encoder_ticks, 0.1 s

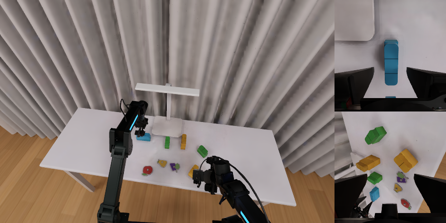R joints 17 53 26 -25 0 -75, 247 -172 169, 60 20 -78, -80 3 -61, 80. L joints -5 151 136 -75 0 -92, 504 208 86, 0 -1 -100, -100 4 0, 57. Camera -80 12 983, 65 4 -76, 7 -100 1
2240,2648,2348,1767,2053,1200,80,1987,3763,3597,1199,2042,997,57

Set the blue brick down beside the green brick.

2240,2648,2348,1767,2053,1200,80,1987,3763,3598,1197,2043,996,58
